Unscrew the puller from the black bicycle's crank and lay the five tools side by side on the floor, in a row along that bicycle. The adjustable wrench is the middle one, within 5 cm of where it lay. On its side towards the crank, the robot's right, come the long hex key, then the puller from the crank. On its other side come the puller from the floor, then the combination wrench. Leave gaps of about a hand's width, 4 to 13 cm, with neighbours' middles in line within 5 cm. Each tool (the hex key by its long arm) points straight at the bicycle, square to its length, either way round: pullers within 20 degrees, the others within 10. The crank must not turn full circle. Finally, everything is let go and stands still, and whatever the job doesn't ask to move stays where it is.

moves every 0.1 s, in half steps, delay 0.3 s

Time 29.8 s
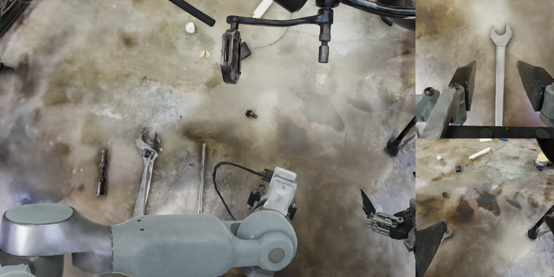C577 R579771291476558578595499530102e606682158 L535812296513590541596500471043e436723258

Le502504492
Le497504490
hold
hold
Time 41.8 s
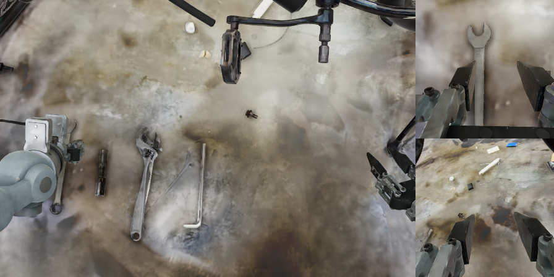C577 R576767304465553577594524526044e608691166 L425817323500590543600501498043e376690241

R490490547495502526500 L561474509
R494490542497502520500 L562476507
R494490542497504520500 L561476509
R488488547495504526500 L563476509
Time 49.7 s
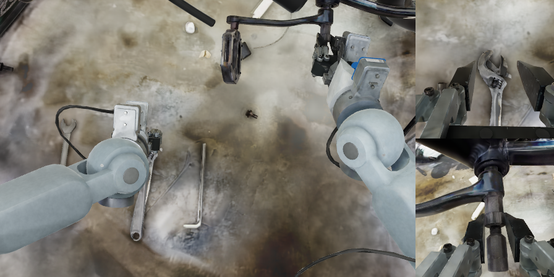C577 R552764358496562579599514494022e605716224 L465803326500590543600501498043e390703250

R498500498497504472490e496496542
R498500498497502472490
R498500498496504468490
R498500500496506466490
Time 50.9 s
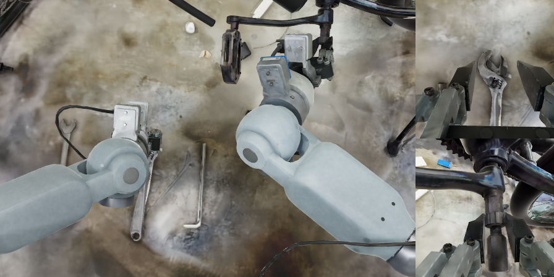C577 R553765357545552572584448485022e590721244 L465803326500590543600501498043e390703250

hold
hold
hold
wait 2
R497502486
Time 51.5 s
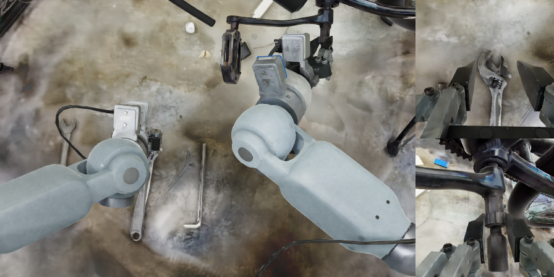C577 R553765357546552572584448484022e589721245 L465803326500590543600501498043e390703250

R497504472
R496516456498498502490
R495526450498498506490
R495534444499498510490
R495536440499498510490
R495538438497498510490
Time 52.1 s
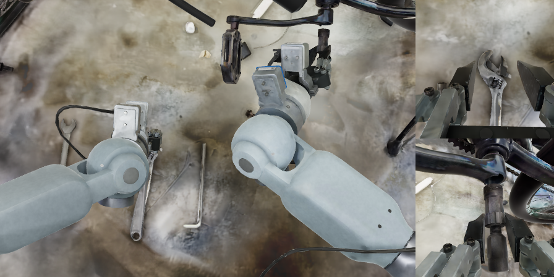C577 R552768350543554572585450486022e591722240 L465803326500590543600501498043e390703250

R493538440497498510490
R493538440497498512490
R491540440497498512490
R489540442497498510490
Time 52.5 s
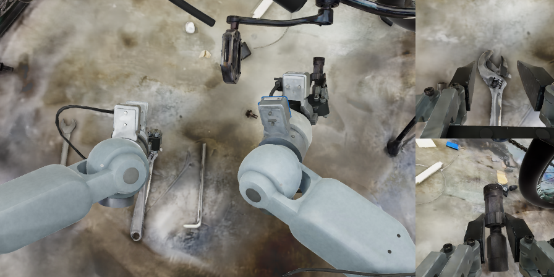C577 R550774340538558572589456487022e595722233 L465803326500590543600501498043e390703250

R483540445497496510490
R479542445497496512490
R477542447497498512490
R473544451497498512490
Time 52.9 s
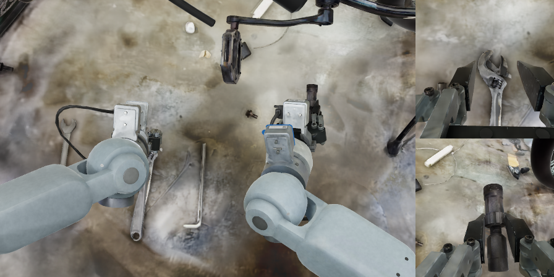C577 R548782330532563571593464490022e598721226 L465803326500590543600501498043e390703250

R470544453497498510490e490508460
R468546456497498510490e484510461
R464546456497500512490
R466544462497500510490
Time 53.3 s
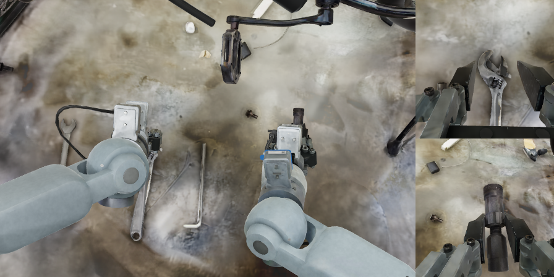C577 R541791319523567570596474493022e599721219 L465803326500590543600501498043e390703250

R460544460497498510490
R458544460497498512490
R460546460497498512490
R460546460497498510490
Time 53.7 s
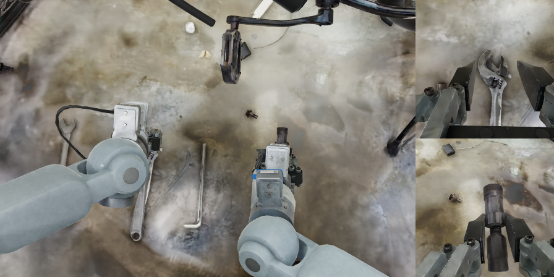C577 R534798313517570569598481494022e596722215 L465803326500590543600501498043e390703250

R460546460497498510490
R458546460497498510490
R460546460497498510490
R466550464497498510490
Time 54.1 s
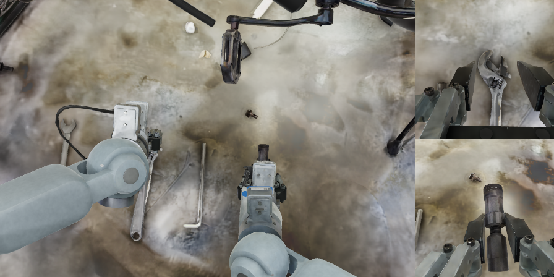C577 R524808305509573568600492496022e593724212 L465803326500590543600501498043e390703250

R476550471496498506490e477508479
R489538481e481506483
R497534488
R502532496
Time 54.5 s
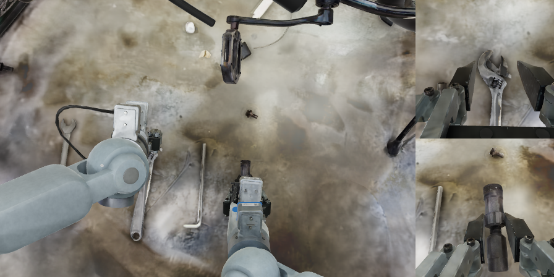C577 R517815299502574567600499498022e590725210 L465803326500590543600501498043e390703250

R502532498
R502524500
R502516500
R502514498
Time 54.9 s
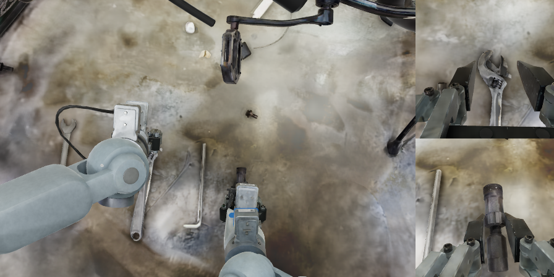C577 R516822297502575566600499498022e586727208 L465803326500590543600501498043e390703250

R500514498
R502514500
R502512500
R502510500
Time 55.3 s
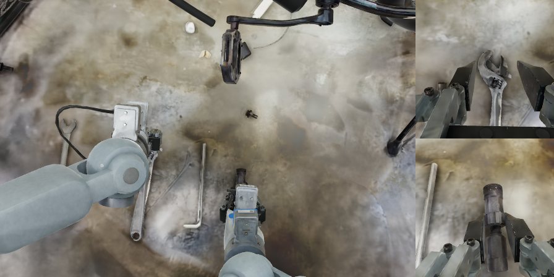C577 R516826297502575566600499498022e585727209 L465803326500590543600501498043e390703250

R500508500
R500504500
hold
hold
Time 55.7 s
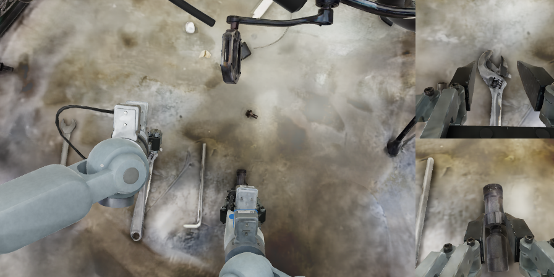C577 R516828297502575566600499498022e584728209 L465803326500590543600501498043e390703250

hold
R500500498500500502523
R500500498500500502523
R502502498500500500520
R504504498500500500506
R504502498
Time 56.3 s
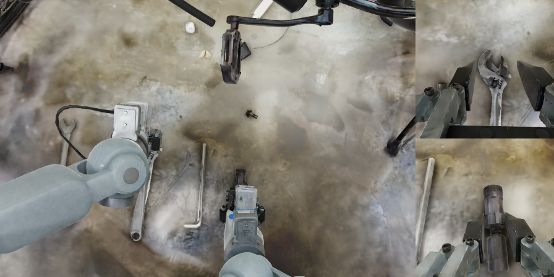C577 R515828298502575566600500498038e584728209 L465803326500590543600501498043e390703250

hold
hold
R498476500
R498452500
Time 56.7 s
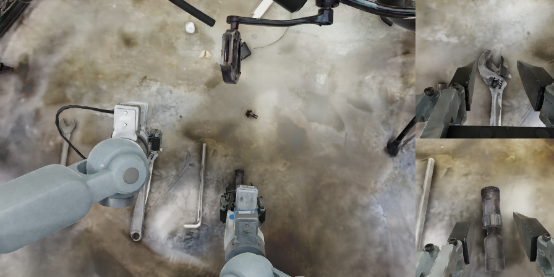C577 R516828297502575566600499498043e584728209 L465803326500590543600501498043e390703250

R497426488
R497414476
R494412460
R492412452
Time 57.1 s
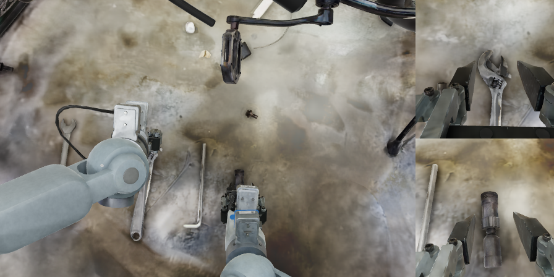C577 R517820296502575566600499498043e588726207 L465803326500590543600501498043e390703250

R492428452e520480455
R492440458e512484457
R499466478
R502486494
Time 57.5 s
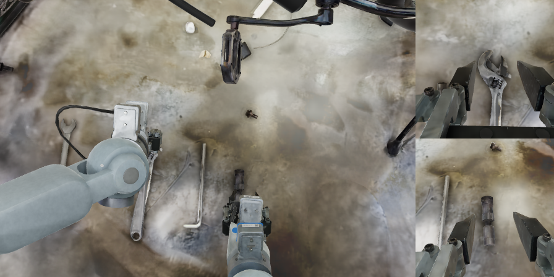C577 R516806289502575566600499498043e593723202 L465803326500590543600501498043e390703250

R504496504
R504498502
hold
hold
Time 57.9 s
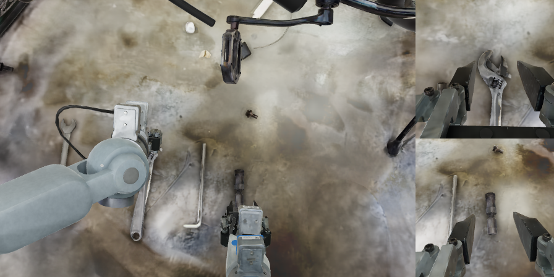C577 R516800285501575566600500498043e594721197 L465803326500590543600501498043e390703250

hold
hold
hold
hold
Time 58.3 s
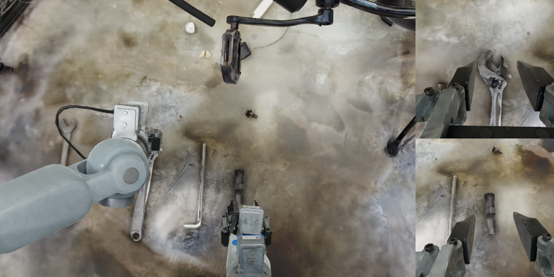C577 R516800285501575566600500498043e594721197 L465803326500590543600501498043e390703250

hold
hold
hold
hold
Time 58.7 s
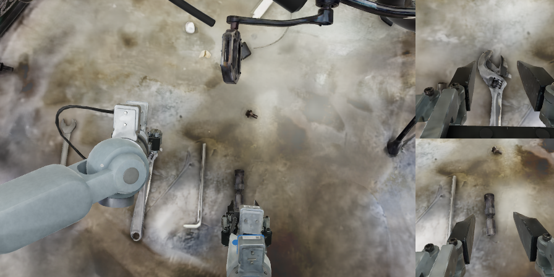C577 R516800285501575566600500498043e594721197 L465803326500590543600501498043e390703250

hold
hold
hold
hold
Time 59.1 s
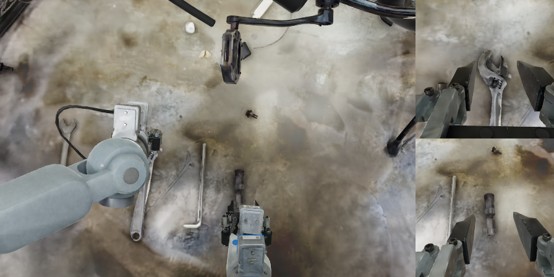C577 R516800285501575566600500498043e594721197 L465803326500590543600501498043e390703250

done
